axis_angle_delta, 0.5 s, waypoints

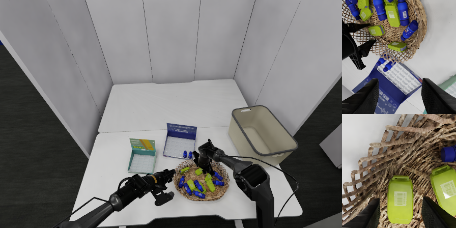R 362 -130 60, 5 1 -100, -86 -51 -5, 47. L 250 69 216, 45 -42 -78, -17 82 -54, 49. Camera -90 43 994, 70 -1 -72, -5 -100 -3

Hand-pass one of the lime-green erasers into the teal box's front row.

right position: 0.2 0.0 -2.1; rotation: 0.39 -0.88 -0.29 0.4; gripper: 4.7
left position: 0.0 0.0 0.0; rotation: 0.71 -0.70 -0.10 0.1; gripper: 4.8
